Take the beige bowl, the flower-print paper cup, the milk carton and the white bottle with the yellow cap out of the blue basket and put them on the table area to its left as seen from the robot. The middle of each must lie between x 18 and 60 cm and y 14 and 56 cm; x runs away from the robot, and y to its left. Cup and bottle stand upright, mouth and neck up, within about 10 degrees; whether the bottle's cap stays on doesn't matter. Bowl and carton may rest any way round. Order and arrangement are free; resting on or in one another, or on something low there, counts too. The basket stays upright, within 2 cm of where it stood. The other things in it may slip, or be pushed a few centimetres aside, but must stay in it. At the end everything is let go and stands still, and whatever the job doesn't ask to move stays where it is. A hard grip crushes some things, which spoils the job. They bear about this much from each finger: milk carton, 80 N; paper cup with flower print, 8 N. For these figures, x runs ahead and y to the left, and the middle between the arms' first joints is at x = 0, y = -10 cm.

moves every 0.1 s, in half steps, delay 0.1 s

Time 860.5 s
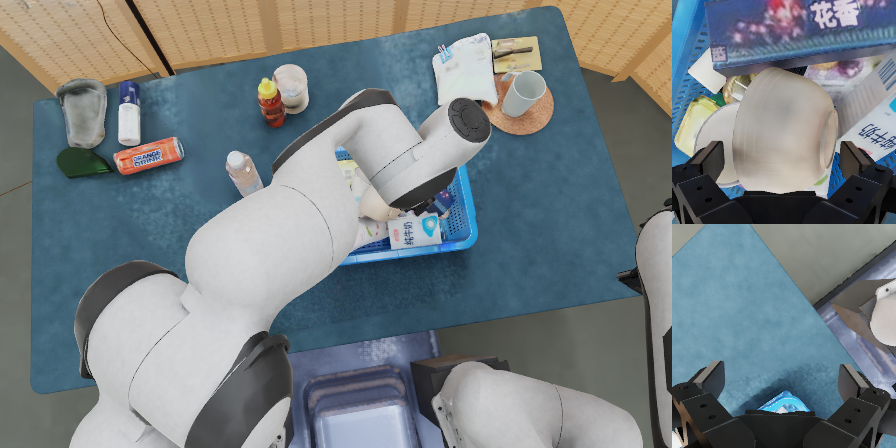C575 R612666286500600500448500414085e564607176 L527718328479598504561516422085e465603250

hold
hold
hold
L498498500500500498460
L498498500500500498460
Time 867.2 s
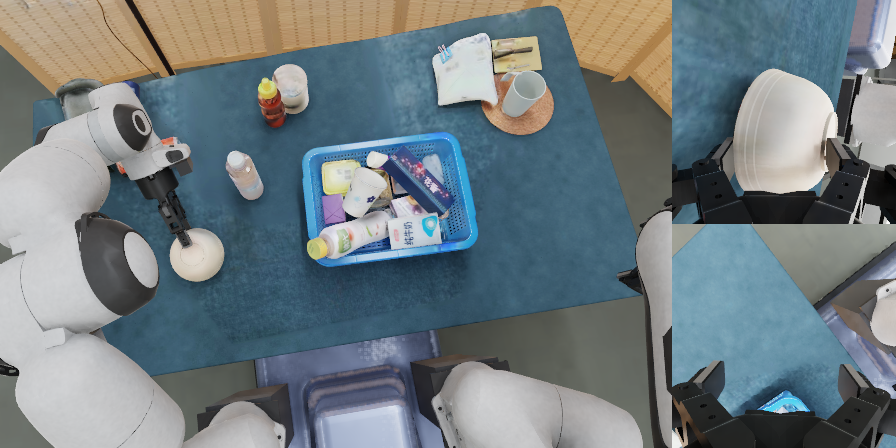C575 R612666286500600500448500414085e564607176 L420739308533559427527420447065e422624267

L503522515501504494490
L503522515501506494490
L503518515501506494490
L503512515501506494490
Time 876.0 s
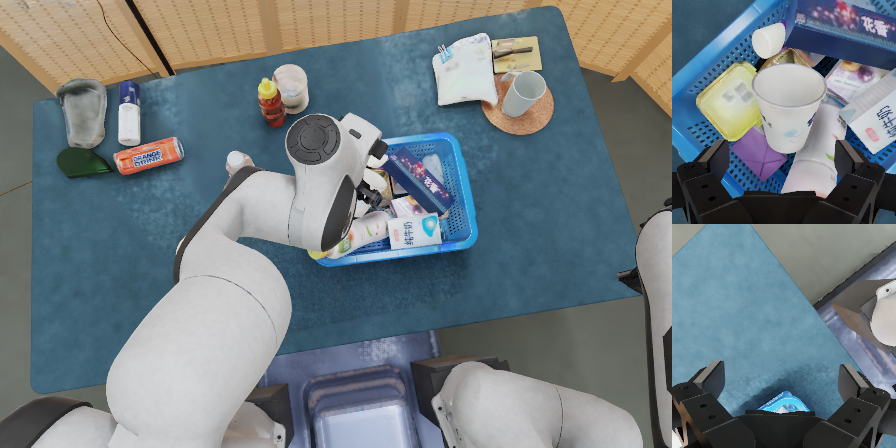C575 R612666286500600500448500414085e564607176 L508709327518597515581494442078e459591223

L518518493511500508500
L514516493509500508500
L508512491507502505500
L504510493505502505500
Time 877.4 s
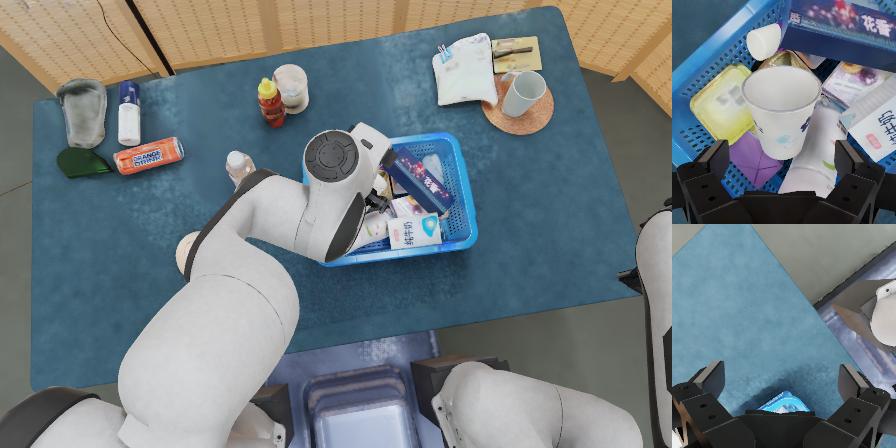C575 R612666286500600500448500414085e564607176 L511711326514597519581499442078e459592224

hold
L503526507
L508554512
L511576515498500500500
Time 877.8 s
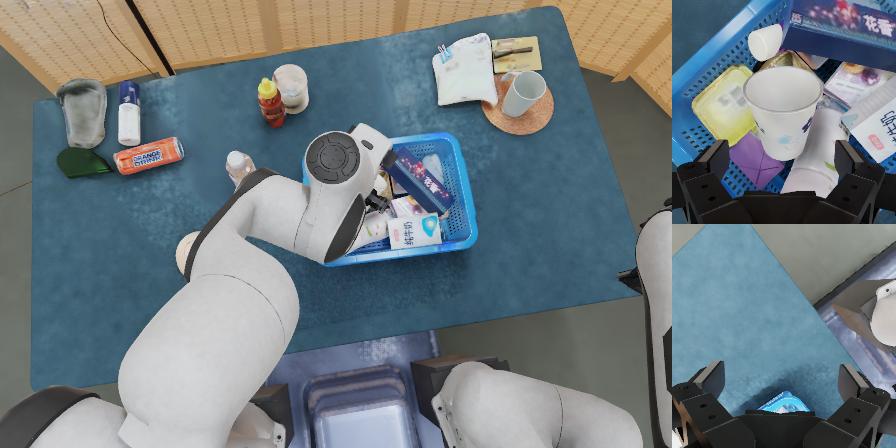C575 R612666286500600500448500414085e564607176 L511712326513597520581501442078e459592225

L513582517
L513576519494500499500
L508552520
L508536522
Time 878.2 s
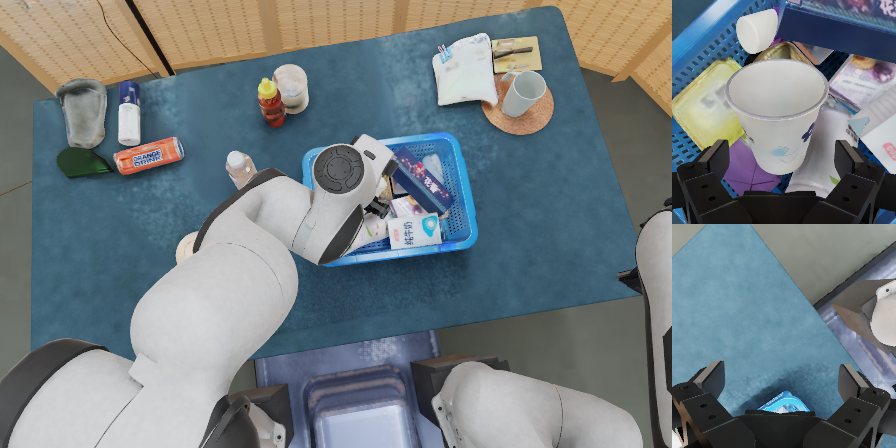C575 R612666286500600500448500414085e564607176 L512723327513597519581501442078e458595234

L506524522
L504520521
L502520519
L502520519
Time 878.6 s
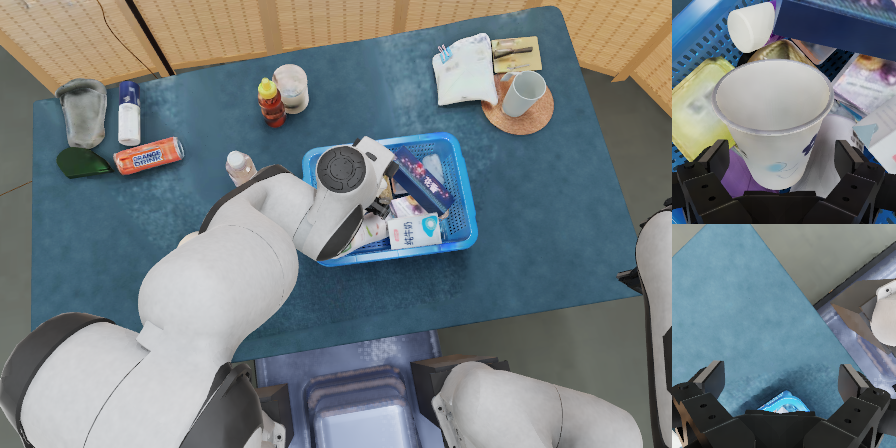C575 R612666286500600500448500414085e564607176 L513728328513597519581500442078e458597240

L502520519
L502520521
L502520521
L500514520
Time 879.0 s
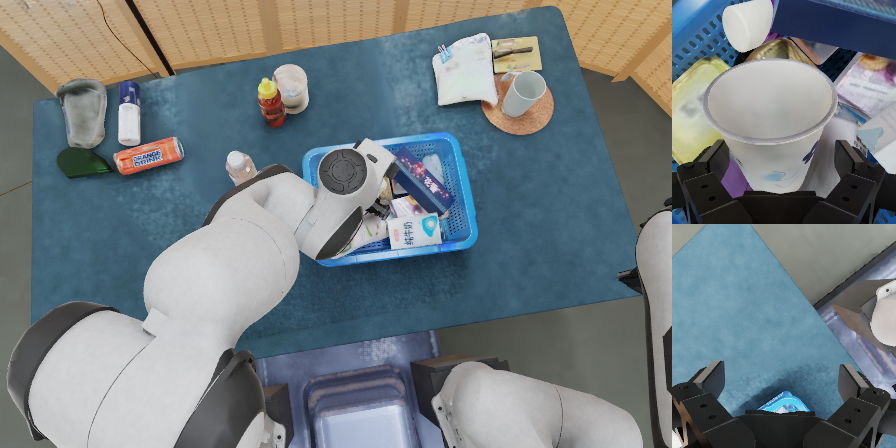C575 R612666286500600500448500414085e564607176 L514731328513597519581500441078e458598242

L498508518
L499502516
L497500516
L497498516
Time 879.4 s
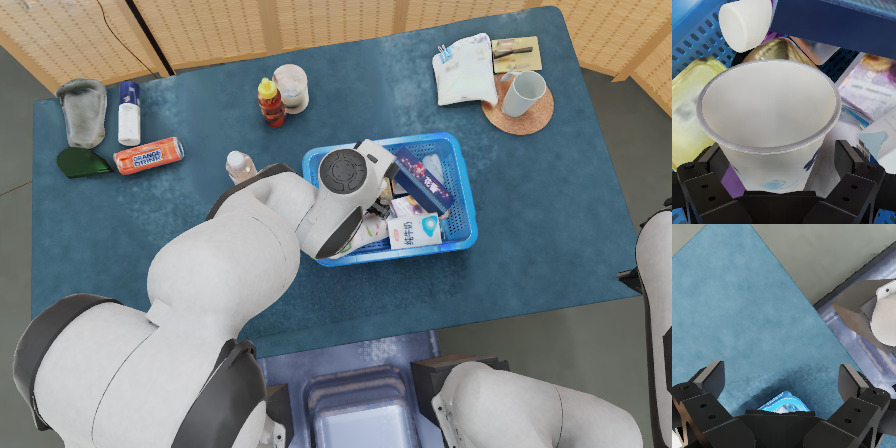C575 R612666286500600500448500414085e564607176 L514732329513597518581500442078e458599244

L497498516
L497498516
L495500515
L495500515
L495500513
L498500510
L498502508
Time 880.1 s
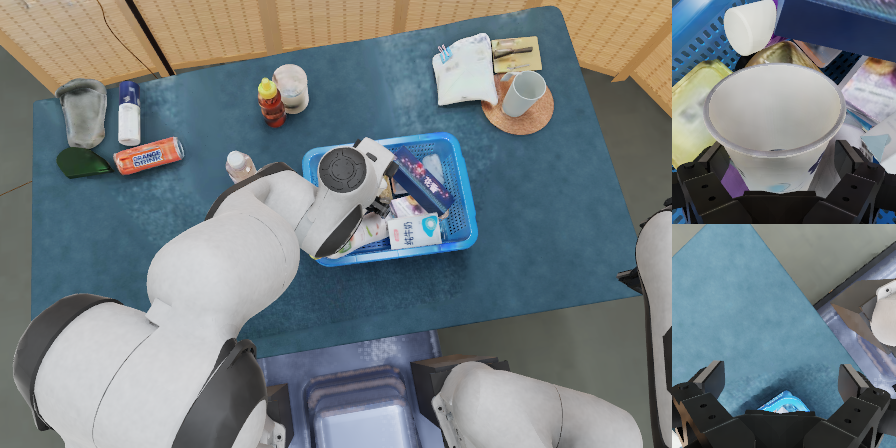C575 R612666286500600500448500414085e564607176 L514732329513597519581500442078e458599244

L498502508
L498502508
L498502508
L498502510
L498500508
L499500506
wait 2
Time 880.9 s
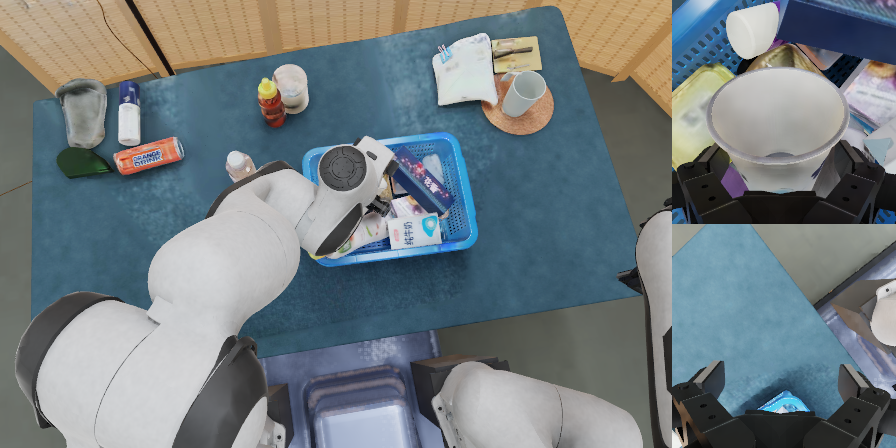C575 R612666286500600500448500414085e564607176 L514732330513597519581500442078e458599245

hold
L498500502498498502490
L498500500498500502490
L498500500498500502490
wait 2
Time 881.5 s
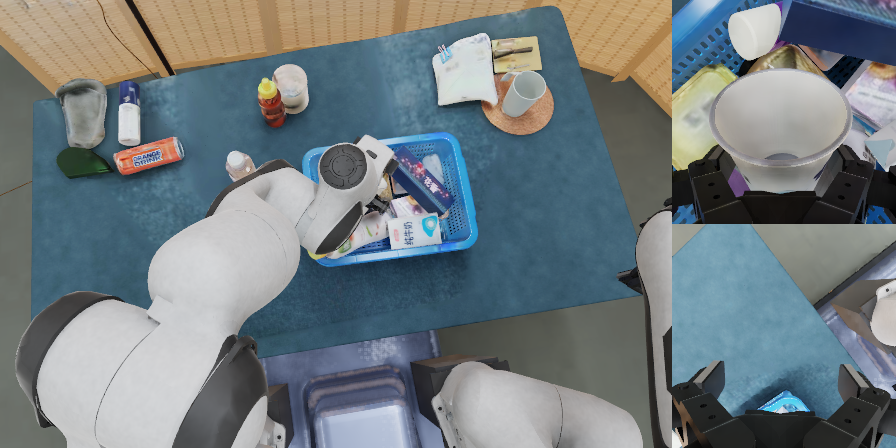C575 R612666286500600500448500414085e564607176 L514732331513597519582500442068e459599245

hold
hold
hold
hold
hold
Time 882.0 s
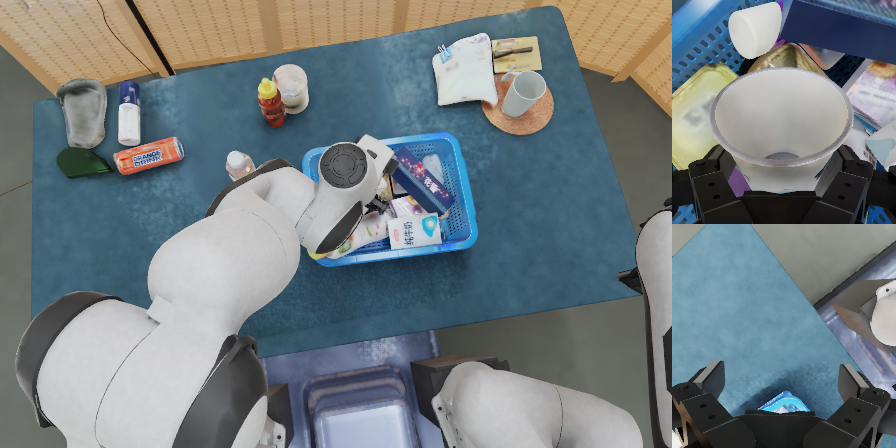C575 R612666286500600500448500414085e564607176 L514732331513598518582500442068e459599245

L510488510
L518474522
L524458531
L528446534
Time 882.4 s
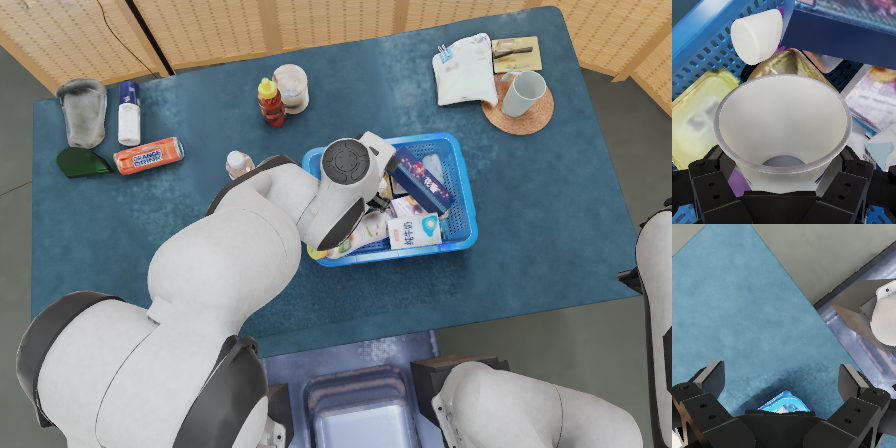C575 R612666286500600500448500414085e564607176 L514730332512598518581501442068e459599245

L527422530
L524400521
L504382499499502494500
L482368480502506490500
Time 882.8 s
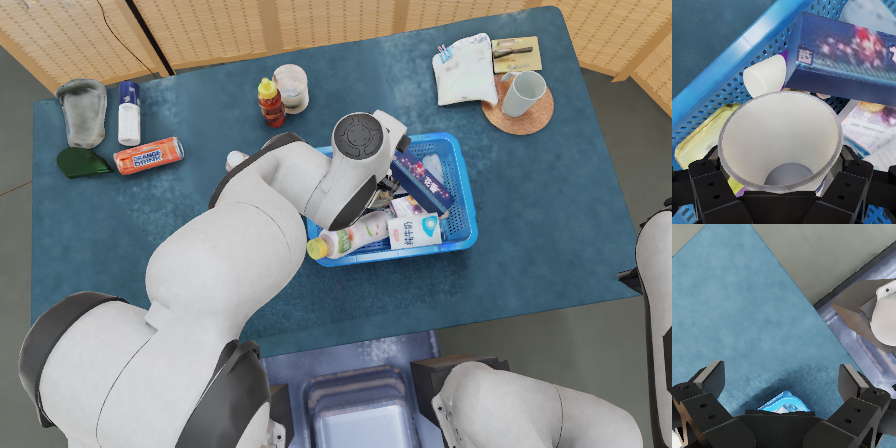C575 R612666286500600500448500414085e564607176 L518721338512598518582501442068e459598243

L446374452507514487500
L416384432511518486500
L400412417513518488500
L394436409512516490500
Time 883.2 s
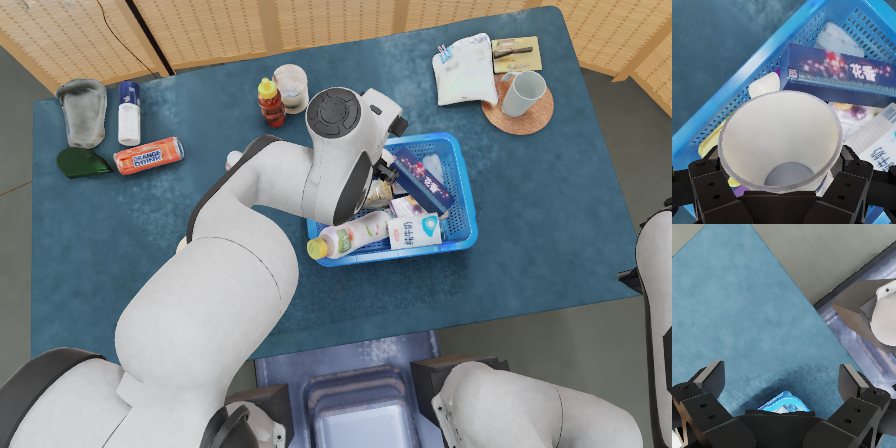C575 R612666286500600500448500414085e564607176 L515703336522596518577495436068e459593229

L405454416512514492500
L408468418512516490500
L412478421513516486500
L418484422511516484500
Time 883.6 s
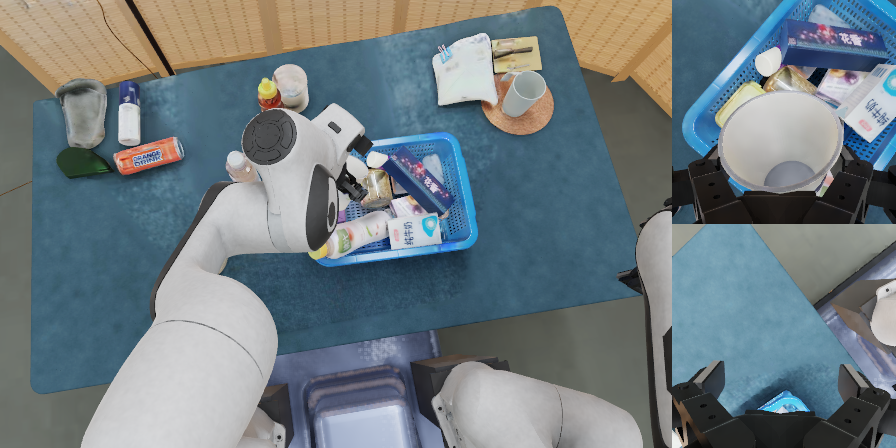C575 R612666286500600500448500414085e564607176 L502696327529594520570494429068e458590211

L418488420513516484500
L418490418513518484500
L424490420514518482500
L424494420514518482500
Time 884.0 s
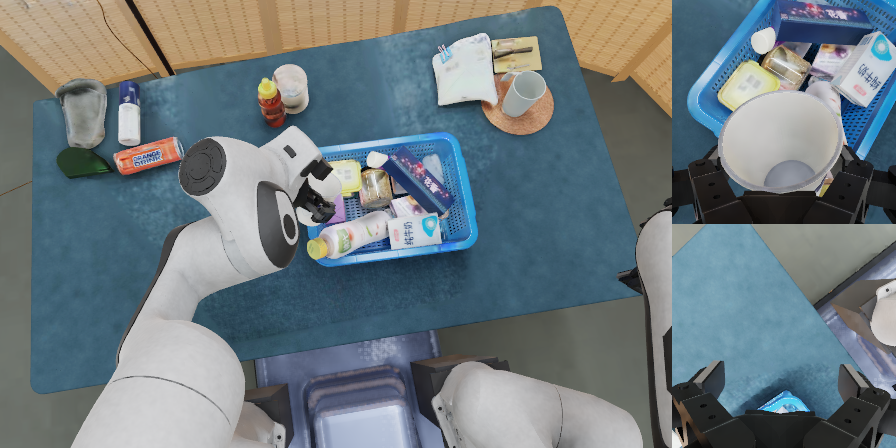C575 R612666286500600500448500414085e564607176 L490696319537590521563492423068e456589200

L424498420514518480500
L432502423514516480500
L434510423514516480500
L436516424516514481500
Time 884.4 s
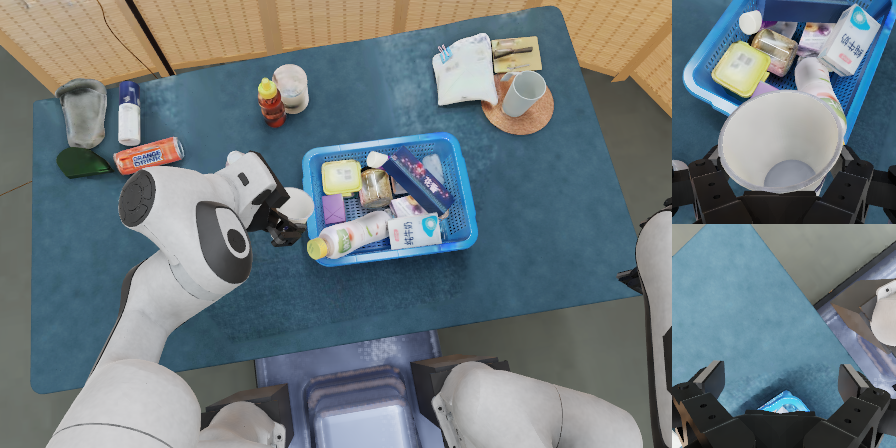C575 R612666286500600500448500414085e564607176 L478696310546586520554490416068e452590192

L441516429516514481500
L440522431516514481500
L440526433514514480500
L439528437514512482500
